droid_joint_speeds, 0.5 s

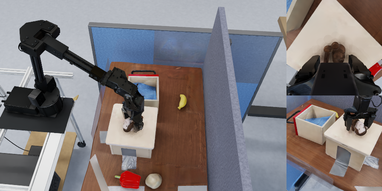R joints -13 11 10 2 68 -56, 325 -69 122, 0 1 -100, 69 -73 0, 55. Camera 430 -474 834, -10 58 -81, 99 16 -1

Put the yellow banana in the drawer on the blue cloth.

[0.18, 0.04, -0.54, 0.05, 0.50, -0.18, 0.14]
